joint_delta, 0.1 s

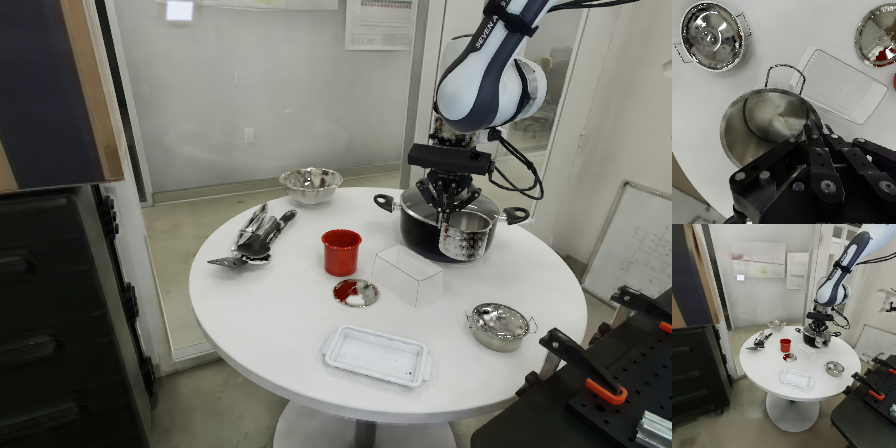R joints -6 22 1 -133 -5 156 61, 516 -40 160, -1 -1 -100, 87 49 -1, 3. Camera 38 552 519, 74 -50 -45, -56 -83 2

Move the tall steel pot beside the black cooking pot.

R449536497493513546438497
